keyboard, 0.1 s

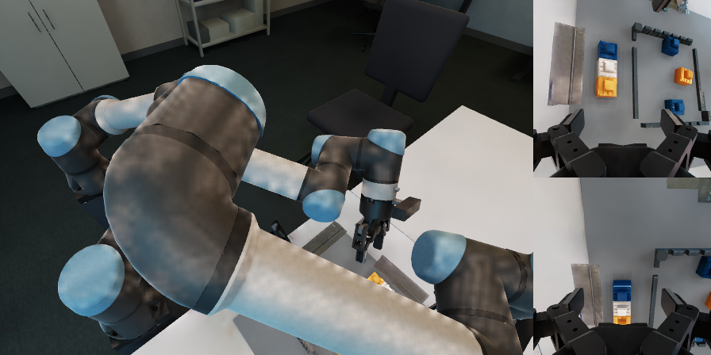R 350 616 144, -9 99 11, -79 0 -61, 85. L 257 620 272, -2 84 -54, -73 -38 -57, 85. Camera 712, 0 77 64, 100 0 0

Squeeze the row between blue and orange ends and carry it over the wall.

-
